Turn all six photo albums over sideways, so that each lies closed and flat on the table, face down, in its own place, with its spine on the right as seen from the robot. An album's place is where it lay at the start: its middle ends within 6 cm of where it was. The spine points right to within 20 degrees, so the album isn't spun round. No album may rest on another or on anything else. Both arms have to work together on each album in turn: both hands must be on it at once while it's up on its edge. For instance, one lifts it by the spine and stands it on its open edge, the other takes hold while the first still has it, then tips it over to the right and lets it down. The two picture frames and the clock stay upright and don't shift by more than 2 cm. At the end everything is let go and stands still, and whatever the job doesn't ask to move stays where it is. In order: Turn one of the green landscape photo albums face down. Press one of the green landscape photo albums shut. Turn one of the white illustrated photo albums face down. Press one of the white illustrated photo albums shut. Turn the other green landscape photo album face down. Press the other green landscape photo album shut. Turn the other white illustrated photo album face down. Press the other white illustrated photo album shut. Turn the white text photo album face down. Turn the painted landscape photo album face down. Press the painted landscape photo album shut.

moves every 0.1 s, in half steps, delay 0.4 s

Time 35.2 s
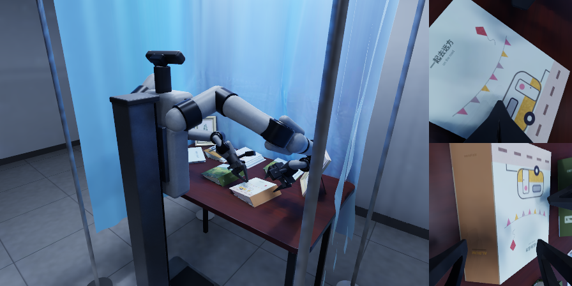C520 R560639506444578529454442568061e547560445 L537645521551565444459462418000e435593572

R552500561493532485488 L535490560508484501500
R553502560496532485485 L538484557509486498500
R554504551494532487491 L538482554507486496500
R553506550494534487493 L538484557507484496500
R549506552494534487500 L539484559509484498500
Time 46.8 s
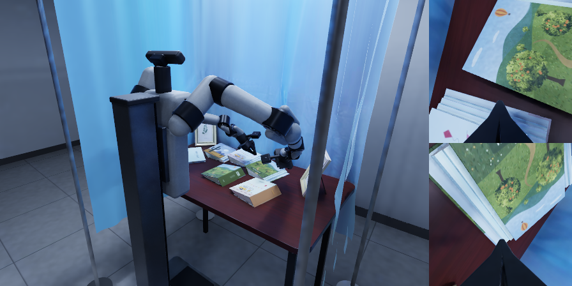C520 R580639548497577564489436576000e549555453 L557639585563576487449528418000e444572581

R516492507507498496500 L512498505507508499500
R515492506506498498500 L510500505506506500500
R512492505 L507498502
R511492504 L506496500
R510492502 L504498502
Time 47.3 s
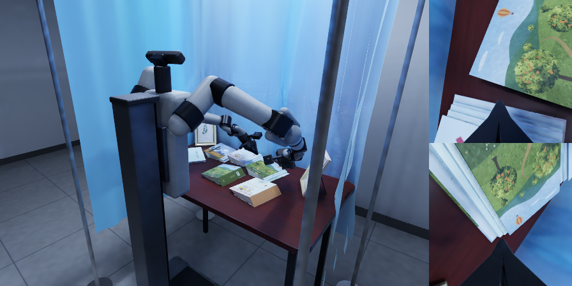C520 R582639550497574567486433573000e549557455 L559639587563577488445533423000e446571580

R510490502 L503498503
R510490502 L503498503
R510492502 L504498502
R510492502 L504498502
R510490502 L504498502
R510490502 L503496500
R510490502 L501496502
R510490502
R510490502
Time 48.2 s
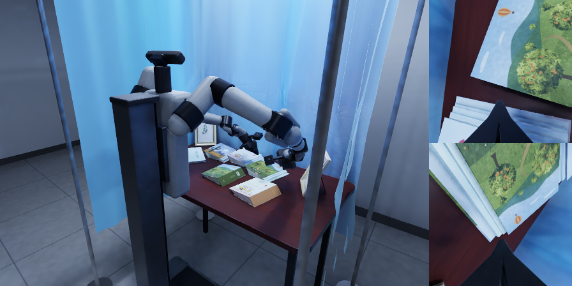C520 R583639550496573568485432572000e549558455 L560640588563577488443534425000e447571580

R508494501
R506496500
R504498499
R503498500
R503496500
R503496500
hold
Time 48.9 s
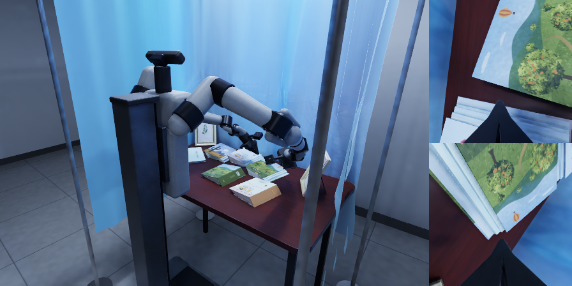C520 R584638551497572569485432571000e549559456 L561639588563577488443534425000e448571580

hold
R498528507500502497500 L502528499500502500500
R493558511 L503556497500504500500
R489556509501504502500 L500554494
R489554509 L499550490
R498554510 L506544495
R500542513 L509532498
R492534509 L503524495
R493516514 L514508486
R490504519 L523498478
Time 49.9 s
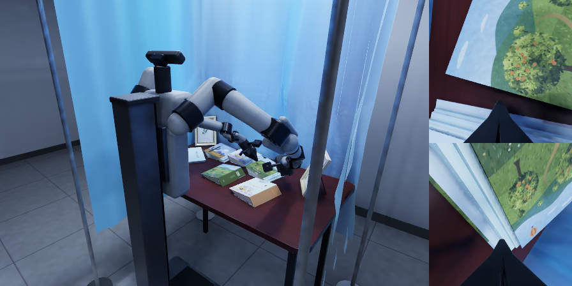C520 R583649552498572569485432571000e548565458 L560651587561578487441535427000e450575577

R493500514 L525490477500500497500
R496500508 L516488484
R498496504 L516462484501500502500
R501492502 L521436475
R500494500 L524440479502502496500
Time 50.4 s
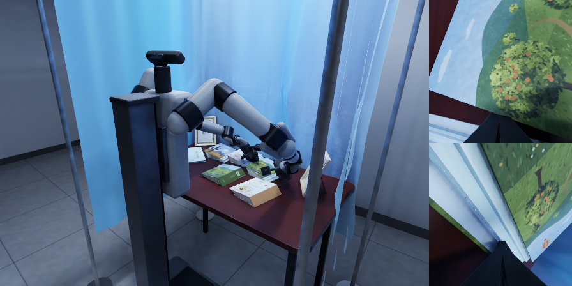C520 R582654554499572570485431571000e548570461 L562654584561578486440534428000e453577575

R500496497 L525442477
R500496494 L520444470501500502500
R502498496 L518450469
R503498495 L529442463502502499500
R505498490 L532442457
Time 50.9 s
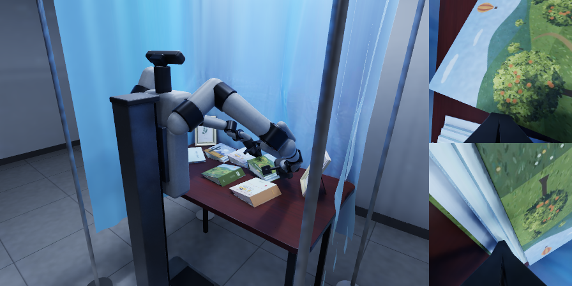C520 R583653555499571570485431571000e548569461 L565645583560579489440536428000e454574576

R502500490 L534444453500502500500
R504500489 L538444449502504499500
R502502487 L537446445501504502500
R501502492 L528460456
R504508489 L531464450499502498500
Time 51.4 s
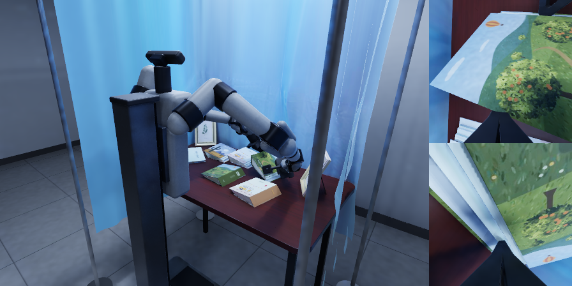C520 R584652554500571570485431571000e548569460 L569635577558581493440536429000e457568576

R507510486 L534468448501500502500
R507512484 L538468442
R507510489 L534474448500502500500
R508482475494498492500 L518490472
R511458460489498483500 L505500490
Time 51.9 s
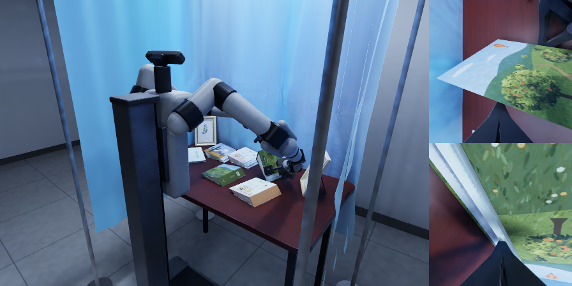C520 R585652551499572570485431571000e548568459 L576625568557582494439537430000e464564572

R520442449486498478500 L500502500
R527458467490500485500
R514456470489500483514
R493448470485496479508
R493456467486496480506
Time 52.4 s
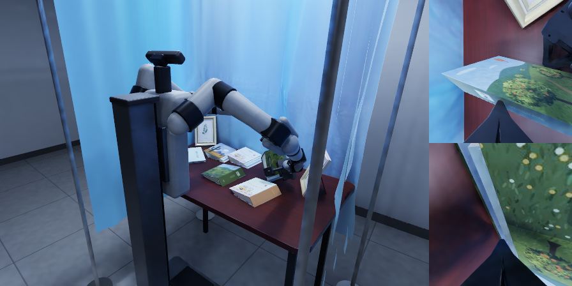C520 R584650545501575566479436574000e548563455 L582620560557582494438538431000e469562568

R498448476487498475511
R476446481481496471512
R473464489487496482507
R482460491488496479515
R474454485480496473515
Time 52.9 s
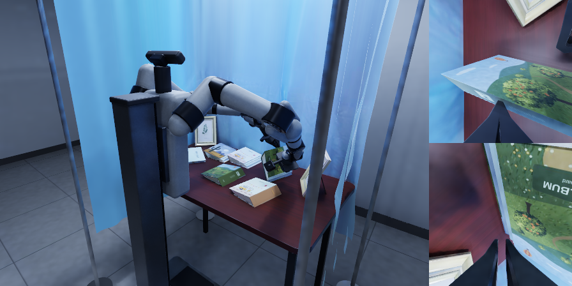C520 R585638538512580558467448579010e547549447 L582621560557582494438538431000e469562568

R474460493487496482508
R481456496489496481515
R475454482482496473514
R471464490487496482508
R479458497489496481515
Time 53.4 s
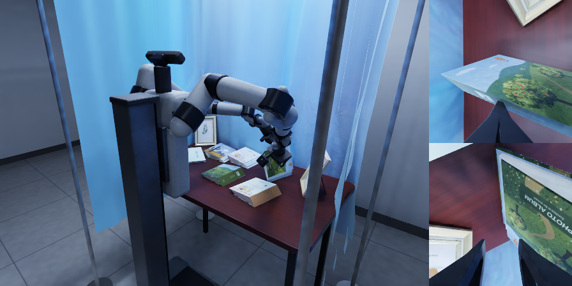C520 R576628535524585547455467583032e543538442 L582621560557582494438537431000e469562568

R474454485480496473515
R471460496487496482508
R473466505489496483513
R472472500482496479512
R464472510487494485507e495484512
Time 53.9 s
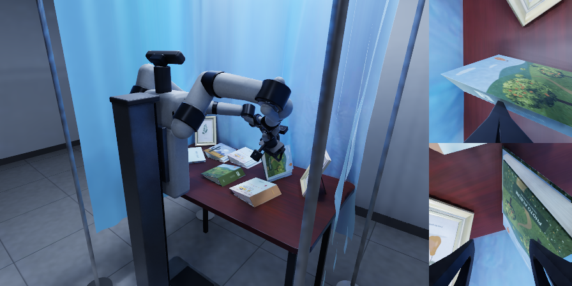C520 R569619532538585537446488584056e540531439 L582621560557582494438537431000e469562568

R473482520491494489509e502492524
R490480529493498485508
R487484532495498488500
R486494520495496494500
R489496515495498494500
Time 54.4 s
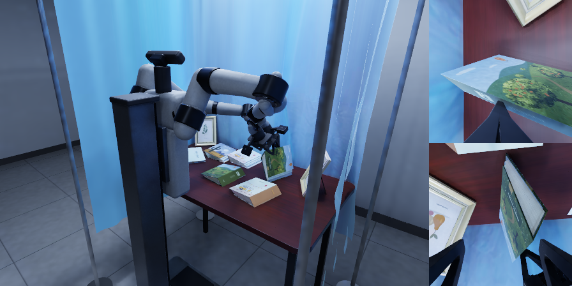C520 R560613533547584529442504581072e538528439 L582621560557582494438537431000e469562568

R490496513495498494500
R489496512e501490520
R492496509497498497500e497484518
R499492511499500496500
R497490515500502494500
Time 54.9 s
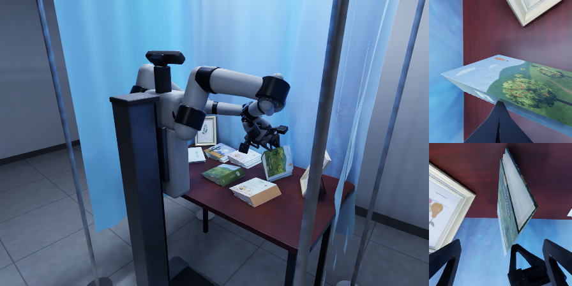C520 R558611537553581524442515580079e540530444 L582621560557582494438537431000e469562568

R494496508
R497498505
hold
hold
hold
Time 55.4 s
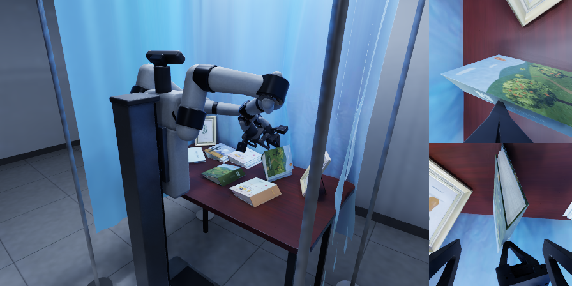C520 R555610540555580524440518578079e541529448 L582621560557582494438537431000e469562568

R515518508505510503500
R529538515512518508500
R539556512506512508492 L505496490
R539560509501504504492 L510494481
R542558509501500502489 L516492473
R542560509501498502493 L518494475
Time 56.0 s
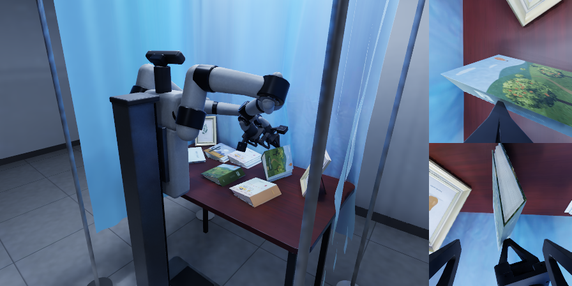C520 R557611541556579523444516581079e542530449 L582621560557582494438537431000e470562568

R528542508501498502460 L513496481
R512524508500500500460 L509496489
R502508509500498500472 L506500498
R498504507501498502487 L504502502
R498504504501498502487
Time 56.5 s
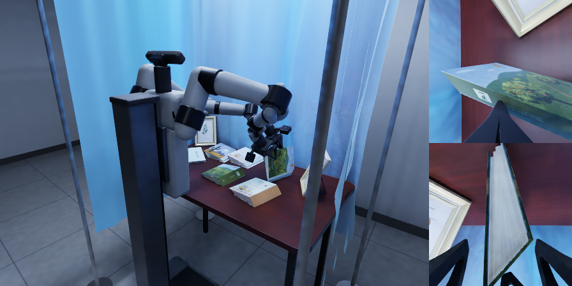C520 R568625543555580522447513584064e545537454 L584620555556582493438537431000e472561565

R498504504501498502487 L503502500
R500502503
R498504504
R500490503512496508490 L505492496
R500490503512496508490 L505492496
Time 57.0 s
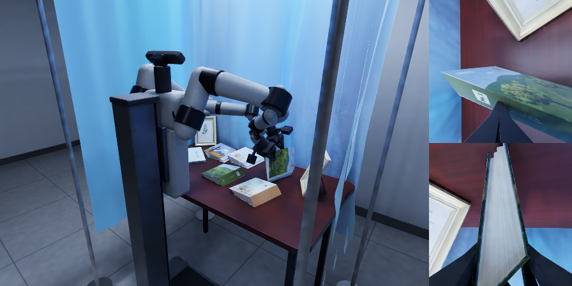C520 R570627543556580522448513584034e546539455 L585619554556583493438537431000e474561564

R501492502507498505490 L506492495
R498496504 L503496500
R498496504 L503496503
R498496504 L501496502
R498496504 L501496502
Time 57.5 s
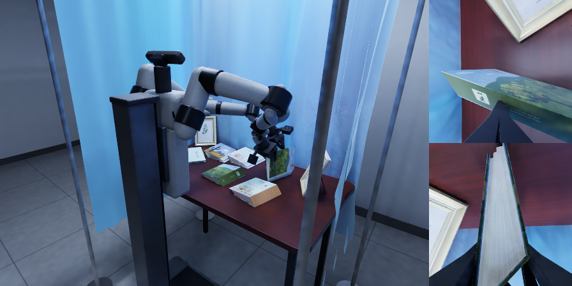C520 R570627543553581526446508584034e545538453 L586619553556583494438537431000e474561563

R497496505
R497496505 L501496502
R498496504
R498496504
R497496505
R497496505
R498496504
R498496504
R498496504
R498496504
R498496504
R497498503
R497498503
R497498503
R497498503
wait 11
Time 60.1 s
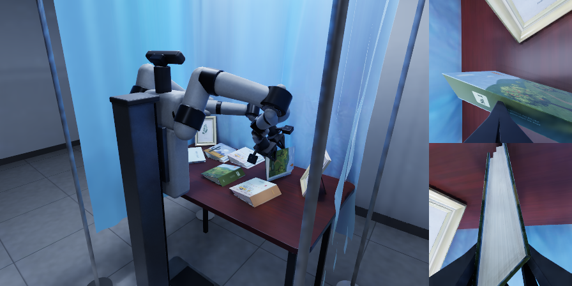C520 R570627544552581527446507584034e545538453 L586619553556582494438537431000e474560564

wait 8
R502494499505500503490 L493490504
R503488500512498508490 L485480507501502502500
R507488499520496512490 L482464507
R515492493524498516490 L476460512
R520502486525500518490 L473466518
R521508488525500518490 L474470519
R522514489524498519490 L474480522
R525516489524498519490 L474486525497498500500
R524518491524498519490 L472498532494496500500
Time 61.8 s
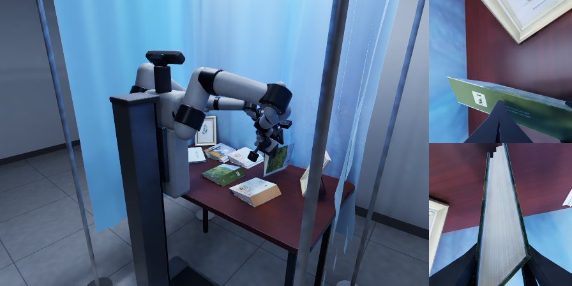C520 R569623546541580544442486580034e544536449 L583611553557582493437538432000e471558567

R519522492522498520490 L471506537494494500500
R516524494522498520490 L462512548494496500500
R516526497522498520490 L454516554493496498500
R511530501522496523490 L449526561493494498500
R508532506523496525490 L450534558493494498500
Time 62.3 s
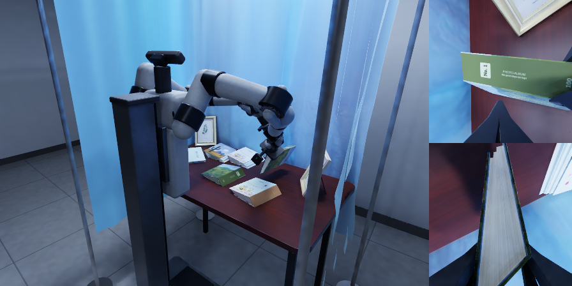C520 R571625546523572565443456570034e544538446 L577606558557582492438537431000e464556573

R508536506522496523490 L456544547490494498500
R506542508522496523490 L461550546490494498500
R505554512523496525490 L466560537490494498500
R502564514522494526490 L469564531489494496500
R496552508506496510516e493592485 L474568525489494496500
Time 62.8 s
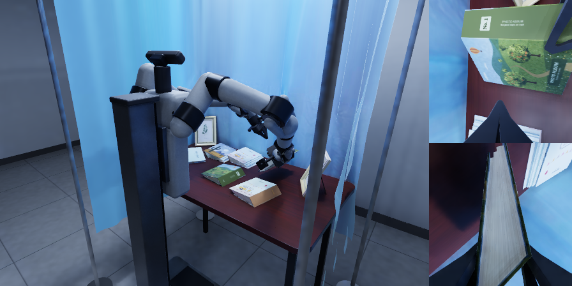C520 R574629547508559581451432554034e546547448 L566611569559580489440535428000e453559580

R484554487489500499516e492544481 L475570526490494498500
R481550484478500492528 L489572515492494499500
R502534487481502487517 L503572500493494498500
R509526492483502483523 L524558479
R506530492483502483516 L542540454
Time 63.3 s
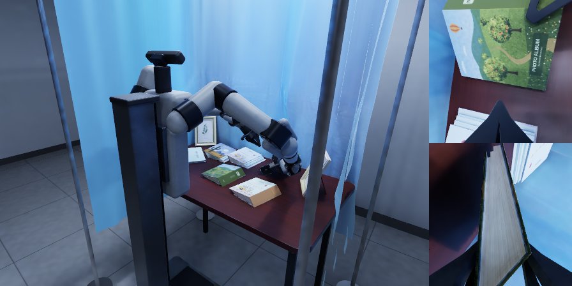C520 R577637552498544590460418539042e547564451 L560624576562577484443530423000e445567582

R514520480488500492519 L550528442
R524508472495500497512e497502487 L545526451
R522504473496502498506e497504484 L526524465
R521512469494502500500 L512534480
R505522472494500502500 L508538491
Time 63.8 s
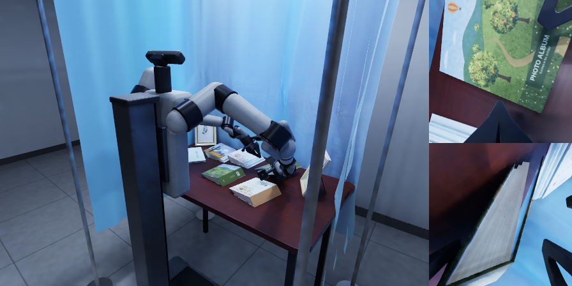C520 R575644551502555583452427549081e547565450 L563639574563575483447527420000e448576578

R511518473 L505540490
R512514480 L505524490
R513514478 L502518493
R513514478 L500520497
R515514477e495512488 L497524500
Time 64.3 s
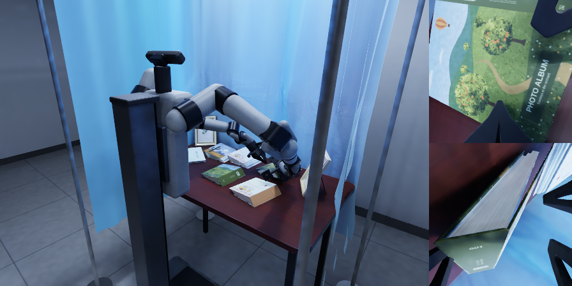C520 R579642548503556583451428550089e546565448 L569645568564575483447527420000e454579573

R512512480e496514485 L497522500
R500520479493500501500 L502512499
R495526478493500504500 L500510497
R503522479494500502500 L500510497
R508518478 L500510500
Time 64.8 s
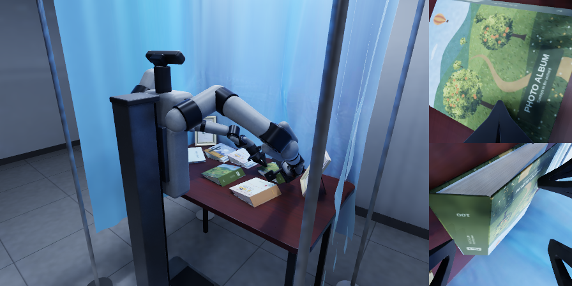C520 R583641546504554584451428549089e546566447 L569649567563575483447527420000e456581571

R508518478 L498510501
R506516482e495510491 L498508501
R506518485494502500500e495510491 L498508501
R497522484493502501500 L498508501
R494524487493500501500 L497508500
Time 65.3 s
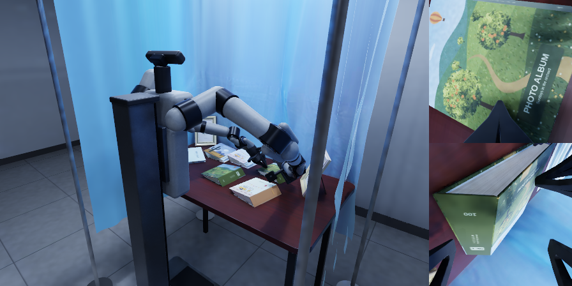C520 R583642544502555583451428549089e546567446 L569650567564575483446527420000e456582571

R498520486494502500500 L497508500
R500518487 L498508501
R500518487494502502500 L498508501
R502518487 L497508500
R502518487 L497508500
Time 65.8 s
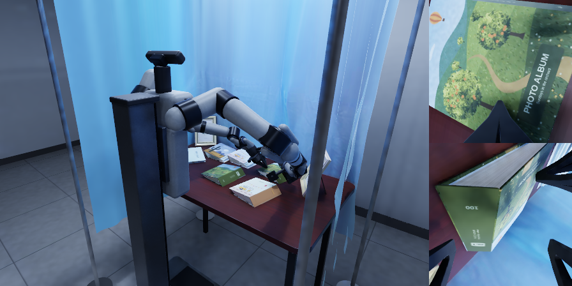C520 R584641544503555584451428549089e546567445 L569651567564575483446527420000e456582571

R499516490 L498508501
R501516489 L498506501
R501516489 L497508500
R501516489 L497508500
R501518489 L498508501
R501516489 L498508501
R501516489 L497508500
R501516489 L497508500
R502518487 L497506500
R502518487 L497506500
R501516489 L497506500
R501516489 L498506501
R501518489 L498506501
R501516489 L497506500
R501516489 L497506500
R501516489 L498506501
R501486483494502500479 L486464509
R501456476494502500479 L473424518
R499458483493500498468 L467430541506498498500
R502470493492500496480 L458470572511494501500
R493480501492500499491 L449500577510492505500
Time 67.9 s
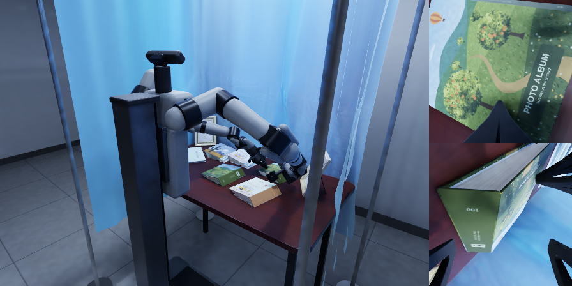C520 R583641543502555583451428549084e546566445 L569650566564575483446527420000e455581571

R477496519488498502481 L451498572510492502500
R470510530483496501480 L459488566510494499500
R462514542484494503491 L459490566508494501500
R471512527491496502500 L474496543506496500500
R474516528490496501485 L475494542504496499500
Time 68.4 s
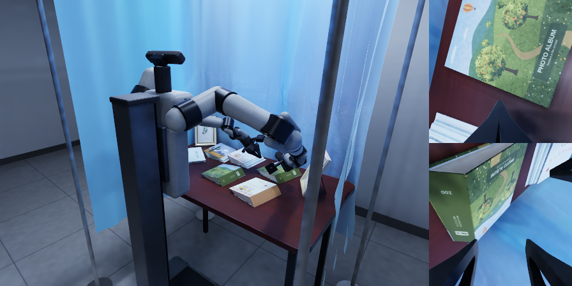C520 R581631543501558581449430551041e546558443 L561639577565576489449532420000e446575579

R468526537483496501485e502536521 L469490550506496498500
R457522555484492503493e503544534 L460488565510496499500
R473514533491496502500 L472494550507496499500
R472520529490496501496 L476490546507496499500
R475526532483496499500 L470488551509496498500
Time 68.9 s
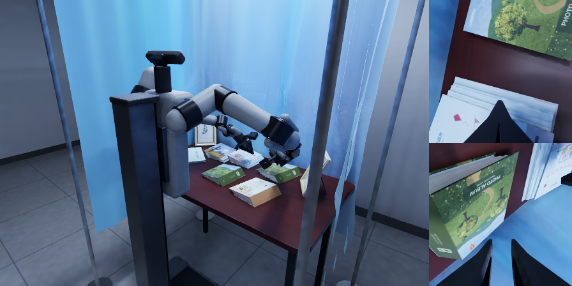C520 R574632552497566575447435555014e547561446 L553639589565576496451537421000e439572582

R457522552483492501500 L466482562510496497500
R472516532490494501505 L471490553507496499500
R478516529489496499496 L473490552508496501500
R472526534482496500500 L468488558510496499500
R458522549483494501500 L465486564510496499500
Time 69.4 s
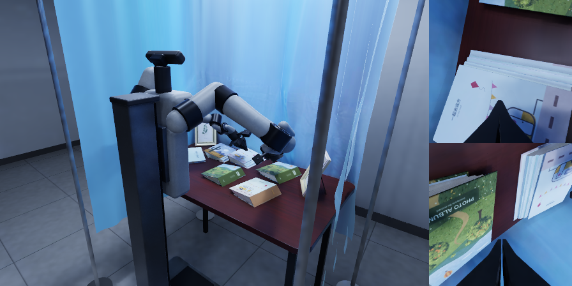C520 R565634564492572569445440557001e548568454 L545638601565576502454541421000e433569584

R467512536491494502500 L468492555508494501500
R480516522490498501500 L476494543506496500500
R486522514487498500500 L481492537506498498500
R479520518488498502500 L478492539507498499500
R479514518491498502500 L477496538506496500500
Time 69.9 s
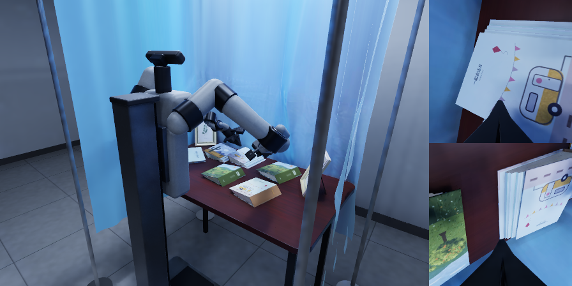C520 R557636575489578562441445559000e548573464 L537636613565575509457546423000e427566586

R485516510491498502500 L483494530
R491518505490498501500 L489492525504498499500
R491516502492500499500 L490496522
R491514502494500500500 L490496522
R493516501493500501500 L490494519
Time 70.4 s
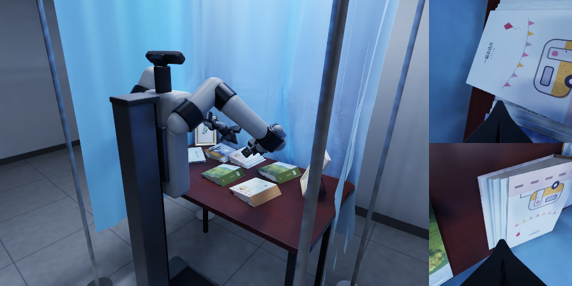C520 R553637581487581557440447561000e547575471 L533636620565575512458549424000e425565586

R494516502493500501500 L490496519504498502500
R493516501493500501500 L490496519
R493516498493498501500 L493496516
R495514494 L493496514
R499514493 L496494511
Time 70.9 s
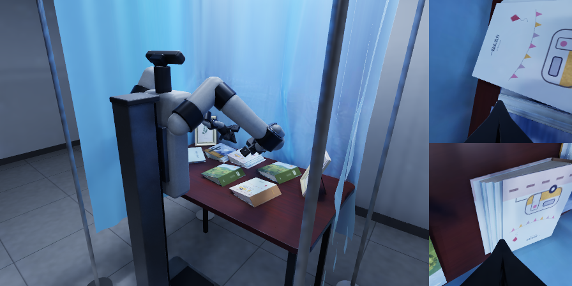C520 R551637583487582555440449561000e547576475 L532635623566574514459550424000e424564587

R499514493 L498494510
R498516491 L498494510
R499516490 L498494510
R499514490 L498494510
R499516490 L498494510
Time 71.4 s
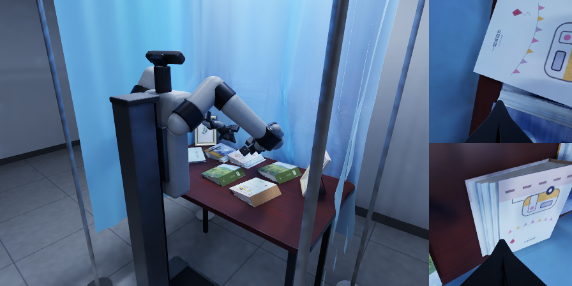C520 R550637585486583554439449561000e546576476 L531635624565574515459551424000e424564587

R499516490 L496494508
R499516490 L497498505
R499516490
R499516490
R499512493
R500506497
R499504498
hold
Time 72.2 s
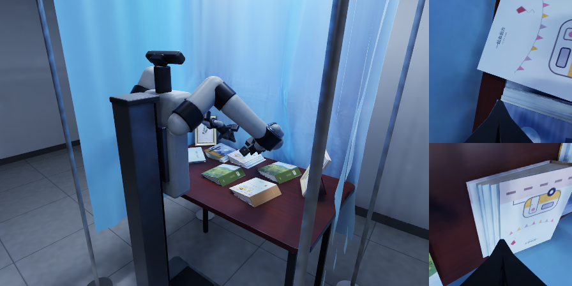C520 R550638584486583553439450562000e546576476 L531634625565574515459552425000e423564587

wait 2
R498530501 L501530502
R500560503 L504560505
R498550501 L498556501
R493552501 L510558478
R494562505 L517562480
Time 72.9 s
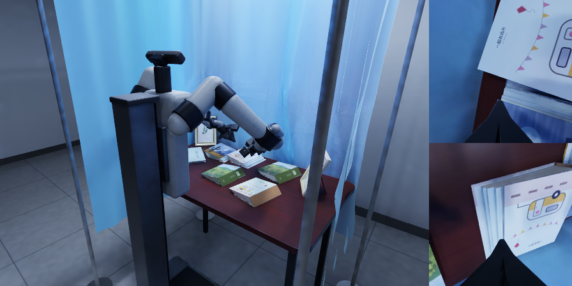C520 R550640584486584552439451563000e546576477 L530635626565574516459552425000e424564587

R494544508 L514546488
R482520513 L516528473
R478500524 L530504467
R482500500 L527494454
R490502469 L513496442
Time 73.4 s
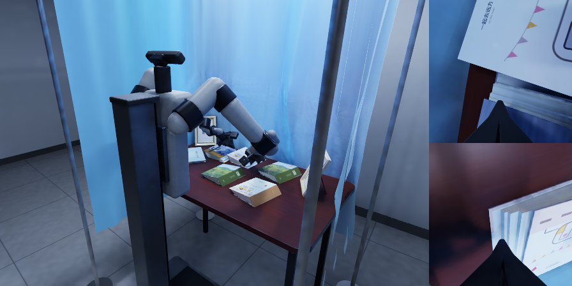C520 R550654584486585552439452563000e543582480 L530648628564575517459552425000e428571585

R499506446 L504502436
R502510441 L504502434
R501512460 L502502456
R500514463 L502502459
R499512462 L499504459
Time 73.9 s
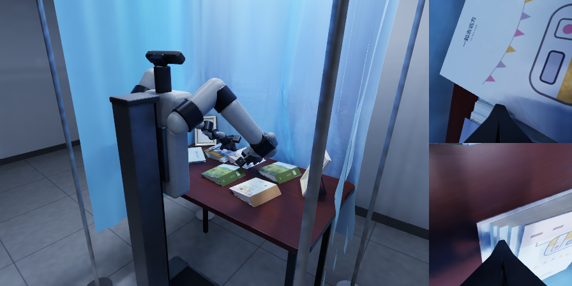C520 R546653584485584553439450561000e543583479 L533650620564575518459553425000e429573584

R498512457 L501504452
R500510472 L502504465
R501510476 L501504467
R498510479 L500504469
R498510476 L501504467
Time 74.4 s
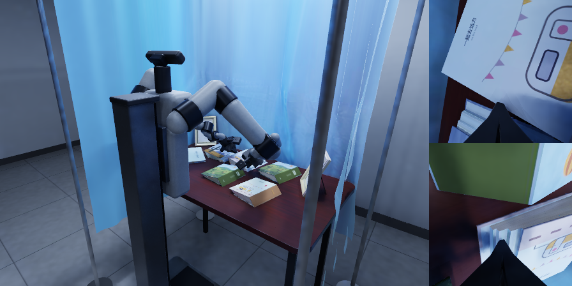C520 R545653575486584553439451562000e544581470 L533649612565574517459553426000e426573584

R498508479e504486486 L500506469
R499508480e504486486 L500506472
R499506483 L500508472
R500506484 L498508470
R499506483 L498508470
